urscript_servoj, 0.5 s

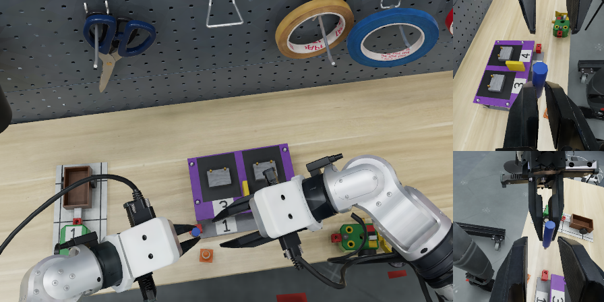R joints -44 -30 29 -5 10 11 66, 222 45 204, -15 89 -42, 96 24 16, 25. L joints -12 56 -13 -21 -19 10 -45, 229 89 168, 32 -78 -54, -95 -26 -17, 9. Camera 107 55 787, 35 -3 -94, -10 -100 0
servoj([-0.7687, -0.5267, 0.5075, -0.0834, 0.1772, 0.2006, 1.1447]) # right
rq_move(177) # right
servoj([-0.2086, 0.9768, -0.2202, -0.3655, -0.3285, 0.1794, -0.7900]) # left
rq_move(227) # left

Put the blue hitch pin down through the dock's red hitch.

servoj([-0.7872, -0.5106, 0.5129, -0.0682, 0.1665, 0.2071, 1.1319]) # right
rq_move(175) # right
servoj([-0.2400, 0.9831, -0.2390, -0.3789, -0.3209, 0.1867, -0.8114]) # left
rq_move(255) # left
